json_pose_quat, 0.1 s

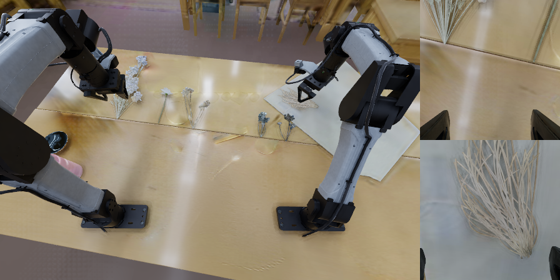R 465 -389 85, 4 3 -100, 68 -73 0, 98. L 351 321 188, 16 2 -99, 10 -100 0, 65. Camera -32 2 617, 46 1 -89, 1 -100 -1
{"right": {"position": [0.465, -0.389, 0.085], "rotation": [0.008, -0.929, -0.368, -0.025], "gripper": 0.098}, "left": {"position": [0.351, 0.321, 0.188], "rotation": [0.006, -0.995, -0.049, -0.082], "gripper": 0.065}}

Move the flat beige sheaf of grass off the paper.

{"right": {"position": [0.467, -0.398, 0.081], "rotation": [0.018, -0.914, -0.404, -0.024]}, "left": {"position": [0.350, 0.321, 0.188], "gripper": 0.066}}
